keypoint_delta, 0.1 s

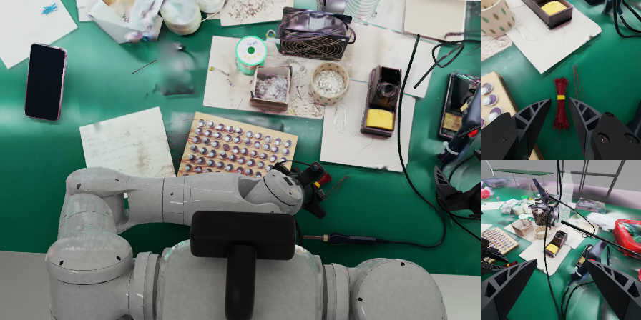R 417 1180 267, -29 56 78, 93 -2 37, 80. L 161 1377 263, 42 87 28, 66 -8 -75, 40. Camera 1394, 0 97 23, 100 0 0

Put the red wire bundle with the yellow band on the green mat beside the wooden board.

L500492500503500496497501503
